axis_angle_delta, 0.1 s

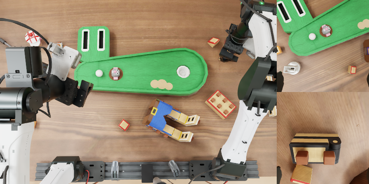R 453 -323 61, 0 6 -100, -91 42 3, 97. L 251 202 289, 46 -30 -84, -43 -90 8, 98. Camera 32 22 907, 28 1 -96, -1 -100 -1

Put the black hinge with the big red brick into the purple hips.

right position: 0.3 -1.1 0.0; rotation: -0.99 0.02 -0.17 3.1; gripper: 9.8
left position: 0.0 0.0 0.0; rotation: 0.36 0.79 0.50 0.1; gripper: 9.8
